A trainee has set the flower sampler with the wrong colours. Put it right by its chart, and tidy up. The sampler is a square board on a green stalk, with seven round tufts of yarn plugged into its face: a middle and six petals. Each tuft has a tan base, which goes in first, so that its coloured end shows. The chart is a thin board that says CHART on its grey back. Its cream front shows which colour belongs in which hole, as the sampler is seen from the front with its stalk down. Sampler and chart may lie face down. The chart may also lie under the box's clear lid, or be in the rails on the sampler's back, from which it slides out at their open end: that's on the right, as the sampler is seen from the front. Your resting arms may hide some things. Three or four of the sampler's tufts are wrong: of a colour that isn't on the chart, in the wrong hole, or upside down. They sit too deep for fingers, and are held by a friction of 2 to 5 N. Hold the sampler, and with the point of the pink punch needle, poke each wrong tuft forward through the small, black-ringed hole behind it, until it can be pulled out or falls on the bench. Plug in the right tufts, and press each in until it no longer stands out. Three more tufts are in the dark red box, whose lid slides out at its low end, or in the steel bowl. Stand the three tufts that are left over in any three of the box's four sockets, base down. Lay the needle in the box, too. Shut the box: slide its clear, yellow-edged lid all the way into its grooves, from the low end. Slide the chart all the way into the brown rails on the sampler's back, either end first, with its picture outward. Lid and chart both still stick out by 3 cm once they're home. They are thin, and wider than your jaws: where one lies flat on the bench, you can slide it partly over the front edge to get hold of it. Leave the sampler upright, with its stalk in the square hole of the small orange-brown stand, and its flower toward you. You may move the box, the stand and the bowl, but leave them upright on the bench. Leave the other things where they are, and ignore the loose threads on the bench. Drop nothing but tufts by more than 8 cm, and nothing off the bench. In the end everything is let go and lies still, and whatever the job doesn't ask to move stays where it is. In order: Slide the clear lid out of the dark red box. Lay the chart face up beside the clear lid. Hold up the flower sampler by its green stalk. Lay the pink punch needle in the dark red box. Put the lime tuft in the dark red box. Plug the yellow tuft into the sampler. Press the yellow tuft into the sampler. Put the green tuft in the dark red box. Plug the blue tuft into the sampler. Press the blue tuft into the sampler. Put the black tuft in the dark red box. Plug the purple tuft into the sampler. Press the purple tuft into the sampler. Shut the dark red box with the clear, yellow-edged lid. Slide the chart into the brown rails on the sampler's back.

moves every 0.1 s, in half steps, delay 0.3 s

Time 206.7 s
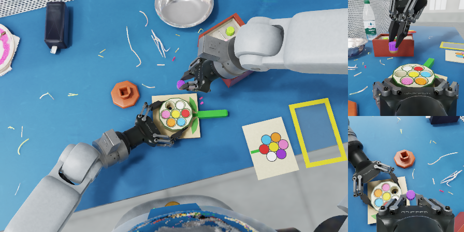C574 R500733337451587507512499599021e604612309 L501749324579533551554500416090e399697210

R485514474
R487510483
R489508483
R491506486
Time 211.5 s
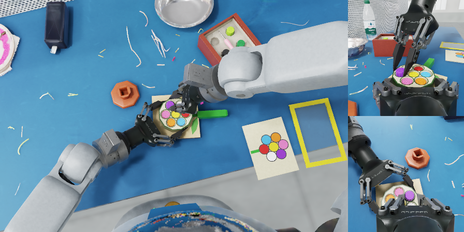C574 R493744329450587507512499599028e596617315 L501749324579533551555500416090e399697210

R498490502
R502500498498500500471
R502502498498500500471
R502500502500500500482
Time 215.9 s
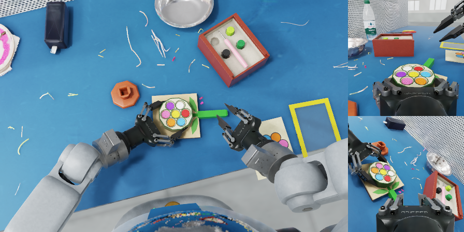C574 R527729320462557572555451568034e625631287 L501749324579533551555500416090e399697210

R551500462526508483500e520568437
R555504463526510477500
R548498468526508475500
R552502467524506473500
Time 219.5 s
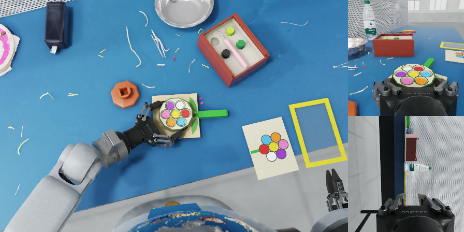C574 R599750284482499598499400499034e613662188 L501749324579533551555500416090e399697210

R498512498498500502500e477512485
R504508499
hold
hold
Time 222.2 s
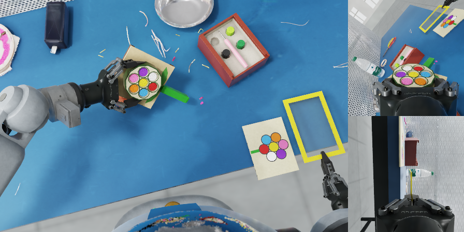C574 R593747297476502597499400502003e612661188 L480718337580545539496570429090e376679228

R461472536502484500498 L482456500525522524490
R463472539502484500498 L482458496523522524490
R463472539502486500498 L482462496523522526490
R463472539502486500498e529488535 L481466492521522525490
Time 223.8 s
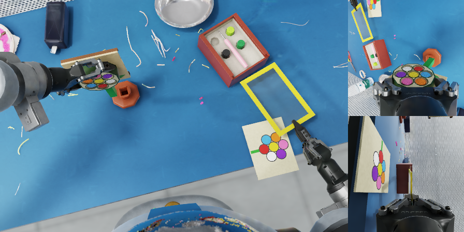C574 R573737315449507586496400505003e625656202 L455705334549579537421558481090e364659235

R492490508502498502498 L502488490506510510490e490474506
R490488510 L502488490508510510490
R491486512502496500498 L503488488508510510490
R494488509e508496512 L506490489505508505490
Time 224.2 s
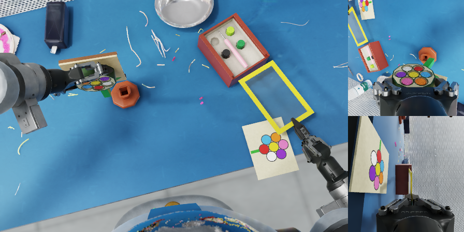C574 R572737316448506585496400505003e625656203 L453705334545581537416553486090e363656235

R496488507 L512492492
R497490505 L512492492
R497490505 L512492492
R497490505 L514492493
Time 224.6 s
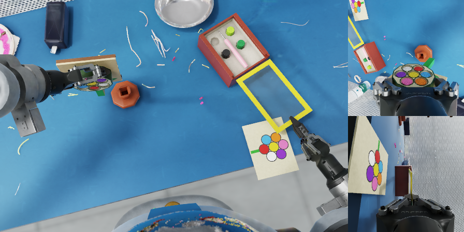C574 R571736317446507584496400505003e626656204 L451705333541582539413548490090e362654235

R499488506 L514492493
R499492504 L509494496
R499494504 L506494499
L504496499
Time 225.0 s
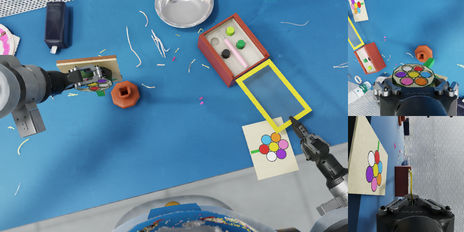C574 R571736317446507584496400505003e626656205 L452704333542582539413548491090e362654235

hold
hold
hold
R499502504
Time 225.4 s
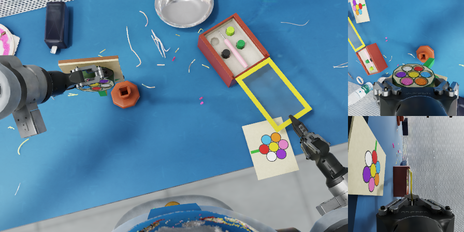C574 R570735317446506584496400504003e626656205 L453704332542582539413549492090e362654235

R496502507500498500498
R496512507
R497520503
R498518500
R501512496
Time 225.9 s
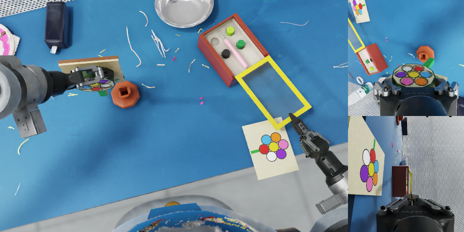C574 R570735319446505584497400504003e626656205 L453704332542582539413549492090e362654235

R500506498
R498506502
R495506505
R495506505
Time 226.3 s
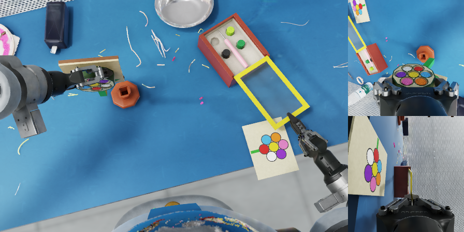C574 R570737319446505584496400504003e626658206 L453704332542582539413549492090e362654235

R495506505
R492506507500500500498
R492506507
R498506502
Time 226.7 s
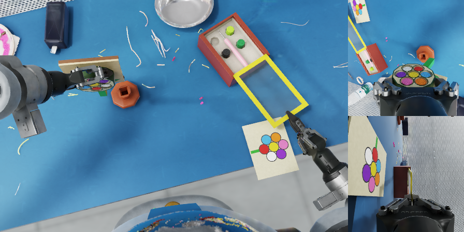C574 R569736321446505584497400503003e625659206 L453704332542582539413549492090e362654235

R500506498
R499506496
R499506496
R501506496
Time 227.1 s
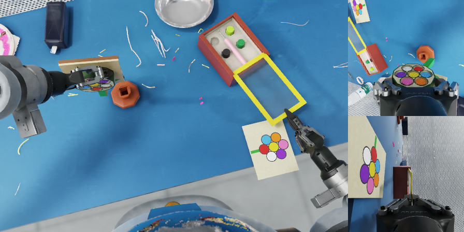C574 R568737322446504584497400503003e625661207 L453704332542582539413549492090e362654235

R500506498
R500504498
R500504498
R500504498
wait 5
R493506513503498503498
R488510526505496505498
R478506544505498503498
R470502553
R462498559
R462496561e492532537
R462496561e493530539
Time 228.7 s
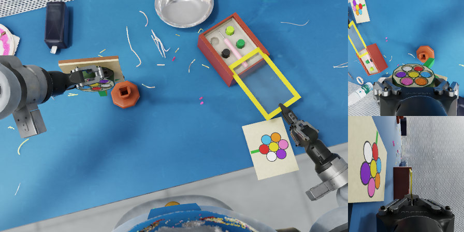C574 R564739328444501583499400501003e622667210 L453704332542582539413549492090e362654235

R466496554
R475498540
R481500531
R484500527
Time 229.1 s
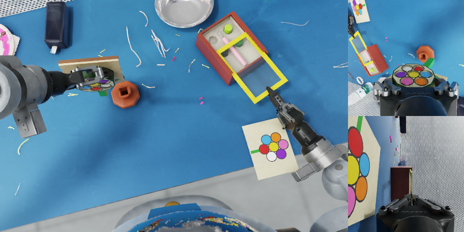C574 R557738339444501583499400500003e620674215 L453704332542582539413549492090e362654235

R484500525
R487500520
R490500516
R493500513
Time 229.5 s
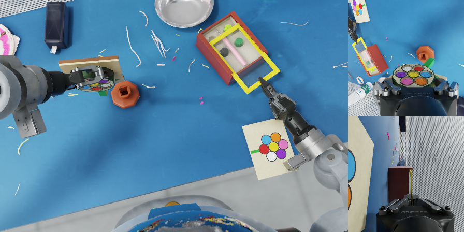C574 R553738346444501583499400500003e618678218 L453704332542582539413549492090e362654235

R494500511
R496500507
R496500507e504500511
R496500507e504500511
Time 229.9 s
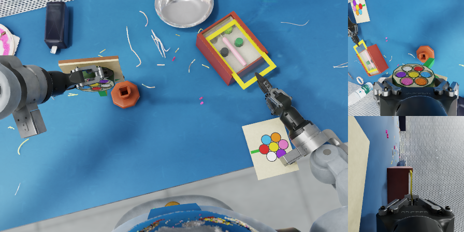C574 R551738348444500583499400500003e617680220 L453704332542582539413549492090e362654235

R496500507
R496500507
R499500506
hold
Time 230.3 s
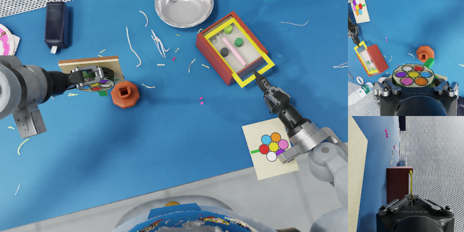C574 R550738350444500583499400500003e617680221 L453703332542582539413549492090e362654235

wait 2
R499500504
R497500505500498500498
R496500507
R496500507
R497502505
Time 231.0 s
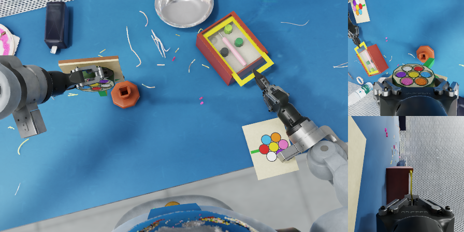C574 R549738351444500583499400500003e617681222 L453703332542582539413549492090e362654235

R497502505
R497502503
hold
hold
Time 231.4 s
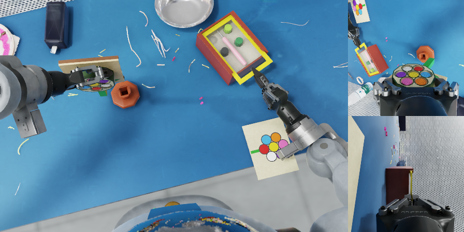C574 R549738352443500582499400500003e616681223 L453703332542582539413549492090e362654235

hold
R498502500500498500524
R498502500500498500524
R500498500500500500518
R500492502502500502505
R515490477498500500500
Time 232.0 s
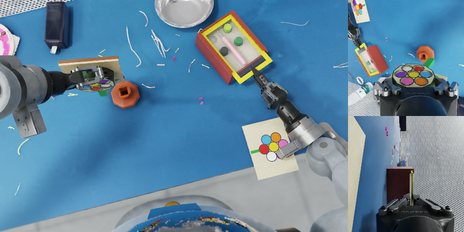C574 R549739352443501582499400500014e616681223 L453703332542582539413549492090e362654235

R535494452493500494500
R525498462493498494500
R513496458498502500509
R515492442502508502509
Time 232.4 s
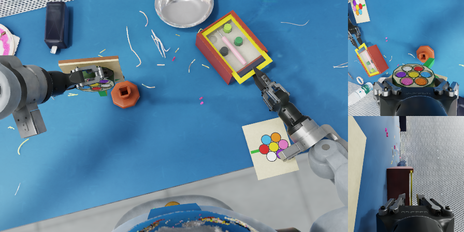C574 R551739349443503582498400502026e618679222 L453703332542582539413549492090e362654235

R515500434500508500506e519462471
R513498433500508500500e518460475
R509496430500508502500
R509500424500510502500
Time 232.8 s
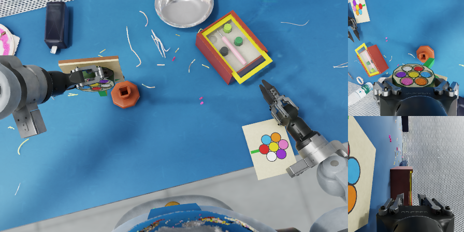C574 R555738339446504584497400503033e622672216 L453703332542582539413549492090e362654235

R507496448500508502500
R506496446500506502500
R509492439504510501500
R511500424500512500500
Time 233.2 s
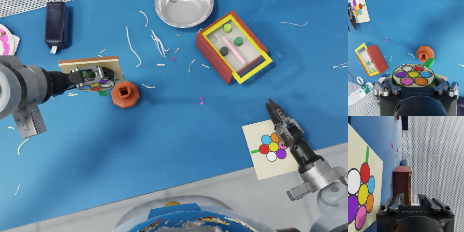C574 R558738326452504588497400503034e623665209 L453703332542582539413549492090e362654235

R506500446500508502500e505478485
R507496448500506502500e506478491
R509494439502508500500
R511498424500512502500
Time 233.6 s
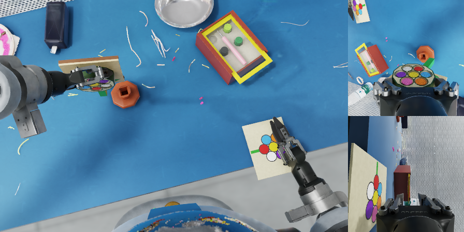C574 R560737314458503591498400502034e622661202 L453703332542582539413549492090e362654235

R506500446500508502500
R506500446500508502500e496486483
R512498437502510500500e494486480
R509508422498510500500
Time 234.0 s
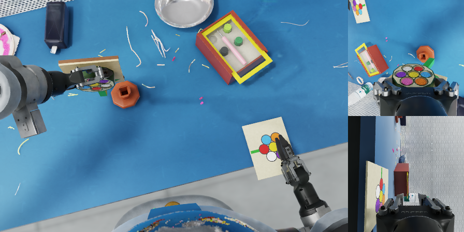C574 R562736302464502593498400501034e622657198 L453703332542582539413549492090e362654235

R510506447498508500500
R509518451500508502500
R513528443502508500500
R510538435500510500500
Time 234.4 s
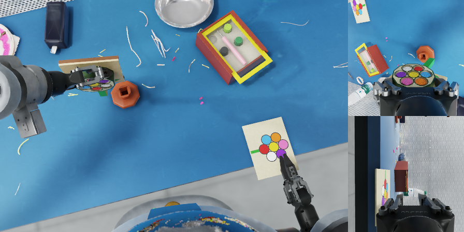C574 R564736290470501595499400500034e619655193 L453703332542582539413549492090e362654235

R507526459500506500500
R502530482
R503534497
R500536498e472530490
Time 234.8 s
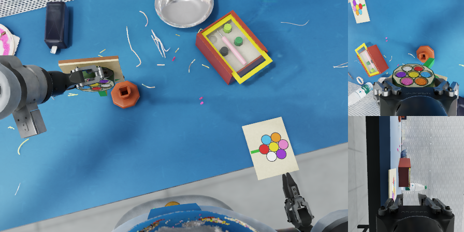C574 R566741279476500597499400500034e614657187 L453703332542582539413549492090e362654235

R500530498e472524488
R504524499500504500500
R504518499
R500514500
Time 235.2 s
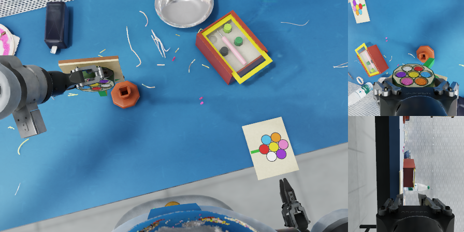C574 R566748277476500597499400500034e610662185 L453703332542582539413549492090e362654235

R500512500
R500512500
R500512498e482510490
R500510500e478510487
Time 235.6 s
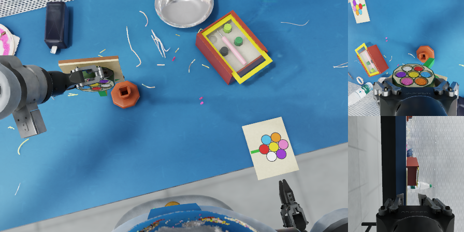C574 R566751277478500597499400500034e607665184 L453703332542582539413549492090e362654235

R504508501
R502504498
hold
hold
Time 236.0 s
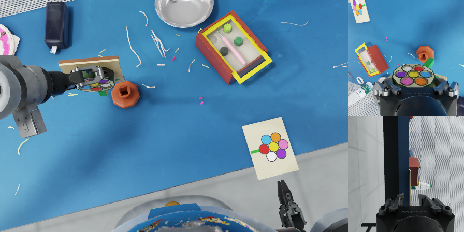C574 R566754277477500597499400500034e604667183 L453703332542582539413549492090e362654235

hold
R496498520
R492498537
R490492547
R492492547
R496494528
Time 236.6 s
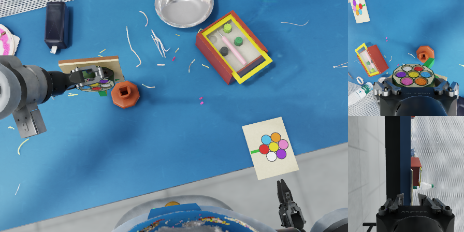C574 R566754279478501597499400501034e604668184 L453703332542582539413549492090e362654235

R500496510
R500500500500500500466
R500500500500500500466
R502500500500500500478
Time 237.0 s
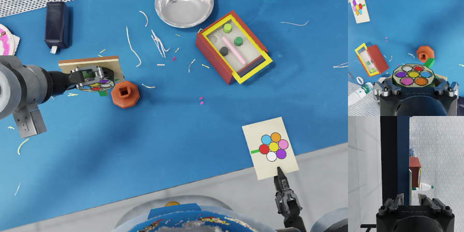C574 R564753286477500597500400500034e604670185 L453703332542582539413549492090e362654235

hold
hold
hold
R498476502
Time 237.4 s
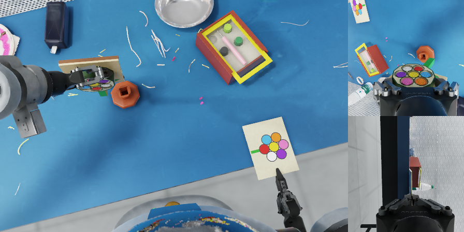C574 R564753286477500597500400500003e605669185 L453703332542582539413549492090e362654235

R496454501
R466440513494488511498
R441436528485478519498
R426428539485474523498
R420430540486474526498
R420432540486474528498
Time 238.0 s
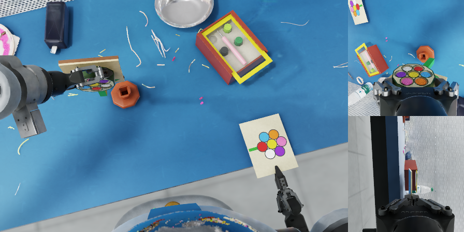C574 R560746288472503596504400504003e610663186 L453703332542582539413549492090e362654235

R420432538484474525498
R420432538486474526498e552474571
R420430538486474526498e547480574
R420432538487472524498
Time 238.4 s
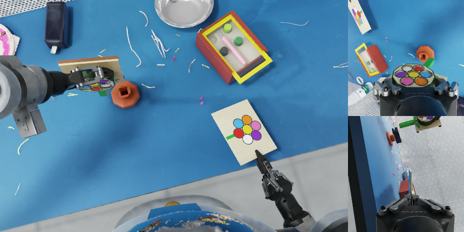C574 R545734296454508588520404519003e621655195 L453703332542582539413549492090e362654235

R422430538486472526498
R427436541485472523498
R431438542485474523498
R440442542483474523498
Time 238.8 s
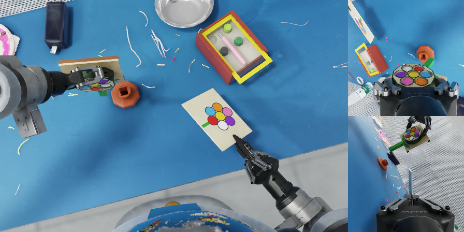C574 R529722303437509577532412536003e630651209 L453703332542582539413549492090e362654235

R448448540483474521498e512508564
R456454540482474518498e510508566
R461462538480472516498
R471468541480474514498
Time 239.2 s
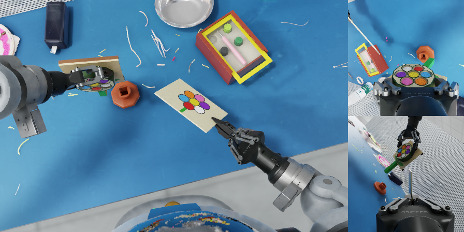C574 R516711311422507563537425555003e633652220 L453703332542582539413549492090e362654235

R480474543479476514498
R489480543477476511498
R496486544477476511498
R503490544475476509498
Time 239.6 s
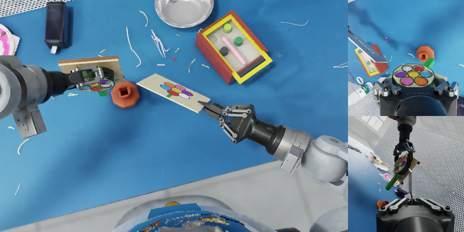C574 R508705318411506545533441574003e634655232 L453703332542582539413549492090e362654235

R507496544475476509498
R510498545476476507498
R512502546474476507498
R512498546474478507498
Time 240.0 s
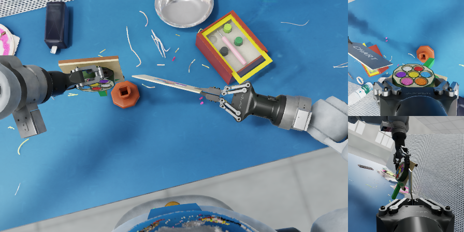C574 R507702325404505526522460589003e631661242 L453703332542582539413549492090e362654235

R512500548474478508498
R510500545474476508498
R510502547472478506498
R488500534483488504498
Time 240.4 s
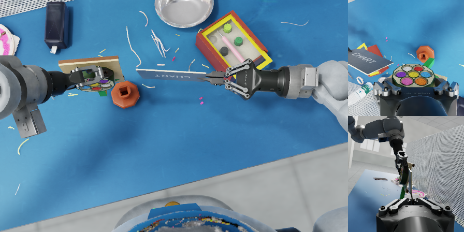C574 R509702332400503506506481598003e626669254 L453703332542582539413549492090e362654235

R471500518493496503498
R467500499
R475498501498498502498e496496520
R480498500e498492518
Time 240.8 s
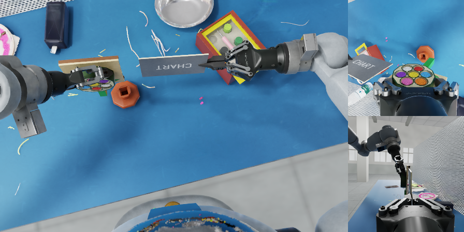C574 R509702339400499494494496600003e618676266 L453703332542582539413549492090e362654235

R484500498500496500498
R486500499
R485498501498498500498
R486500499
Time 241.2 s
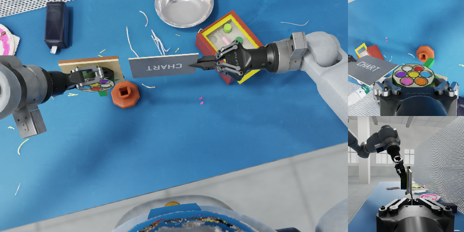C574 R504702339400498492492498600003e616676268 L453703332542582539413549492090e362654235

R485498501
R488498497
R492498498
R496498499e503494507
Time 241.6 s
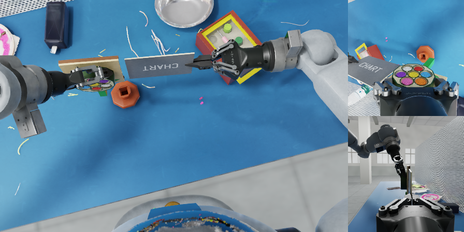C574 R502702340400498491491499600003e615677270 L453703332542582539413549492090e362654235

Re503494507
hold
hold
hold
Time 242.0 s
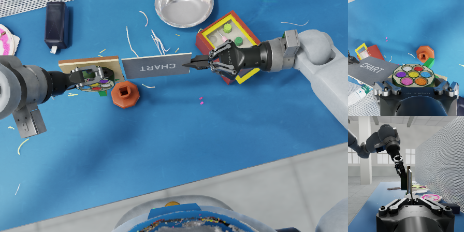C574 R501702339400498491491499600003e615677270 L453703332542582539413549492090e362654235

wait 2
R497498497
R495496497
R497498497
hold
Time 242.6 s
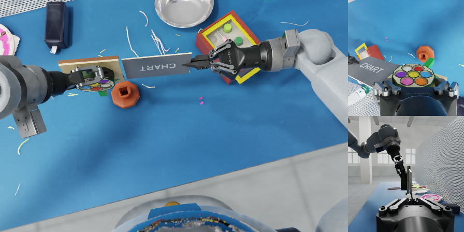C574 R500701339400498491491499600003e615676271 L453703332542582539413549492090e362654235

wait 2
R496500499
R490500500
R488500497
R488498497
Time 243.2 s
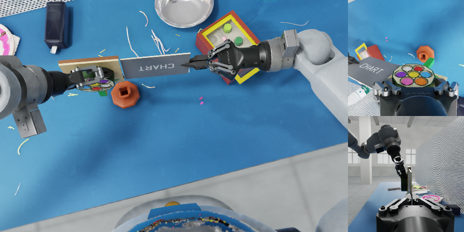C574 R500701339400498491491499600003e615676271 L453703332542582539413549492090e362654235

R486498499
R486498499
R492498498
hold
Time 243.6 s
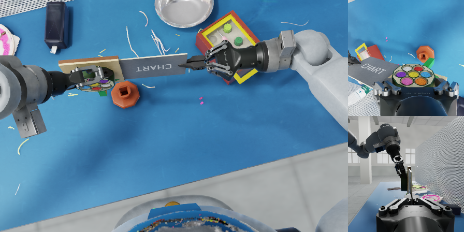C574 R498701339400498491491499600003e615677271 L453704332542582539413549492090e362654235

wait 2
R484498498
R470498497
R452498494
R442498493
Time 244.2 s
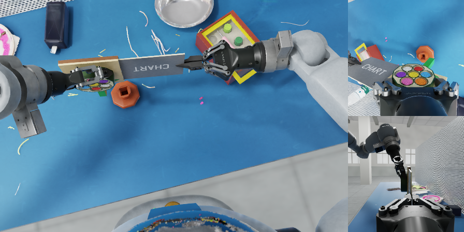C574 R496701339400498491491499600003e614677271 L453704332542582539413549492090e362654235

R436496492
R438494494
R464496496
R468496497
